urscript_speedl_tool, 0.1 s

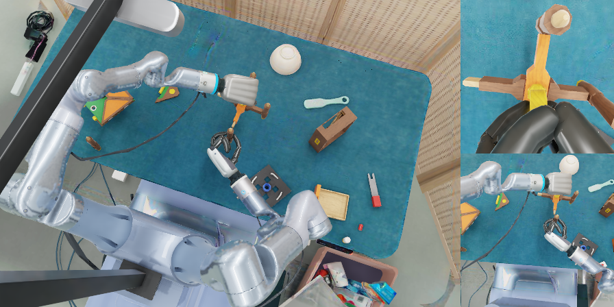R 2 1060 395, 30 35 89, -94 -1 33, 16, tips -19 92 113, -40 106 142, -39 76 93, -50 75 74, -64 75 60. L 43 1052 508, 5 100 6, 97 -3 -24, 15, tips 9 97 115, 33 108 146, 30 72 85, 43 79 70, 57 75 56. Camera 1224, 0 95 30, 100 0 0

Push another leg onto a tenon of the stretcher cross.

speedl(in_tool([-0.009, -0.005, 0.023, 0.00, 0.00, 0.00]), a=5) # right
rq_move(255) # right
set_thumb([0.000, 0.000, 0.000]) # right
set_index([0.000, 0.000, 0.000]) # right
set_middle([0.000, 0.000, 0.000]) # right
set_ring([0.000, 0.000, 0.000]) # right
set_little([0.000, 0.000, 0.000]) # right
speedl(in_tool([0.000, 0.000, 0.000, 0.00, 0.00, 0.00]), a=5) # left
rq_move(255) # left
set_thumb([0.000, 0.000, 0.000]) # left
set_index([0.000, 0.000, 0.000]) # left
set_middle([0.000, 0.000, 0.000]) # left
set_ring([0.000, 0.000, 0.000]) # left
set_little([0.000, 0.000, 0.000]) # left
